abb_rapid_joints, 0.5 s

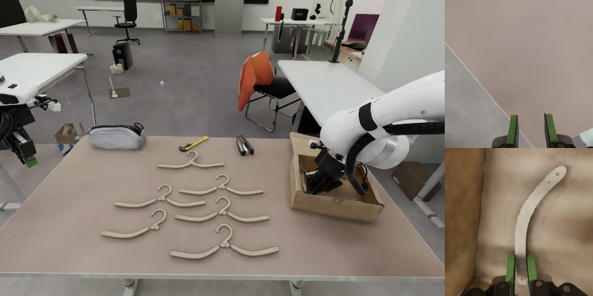R joints 26 -7 -18 -152 24 144 -12, 413 -306 22, -1 27 -96, 6 -96 -27, 10. L joints -25 -37 34 -144 22 111 29, 374 506 182, 0 0 -100, -51 -86 0, 29. Camera -75 4 577, 80 -2 -60, 0 -100 3
T_ROB_R: MoveAbsJ [26.0,-7.4,-17.7,-151.5,23.6,144.4,-11.9], vmax, fine, tool0;
T_ROB_R: g_MoveTo 10.1;
T_ROB_L: MoveAbsJ [-24.8,-37.5,34.2,-144.0,21.9,111.3,29.0], vmax, fine, tool0;
T_ROB_L: g_MoveTo 29.0;

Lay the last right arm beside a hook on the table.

T_ROB_R: MoveAbsJ [24.1,-17.7,-16.4,-147.9,14.5,131.6,-4.9], vmax, fine, tool0;
T_ROB_R: g_MoveTo 0.0;
T_ROB_L: g_MoveTo 28.7;
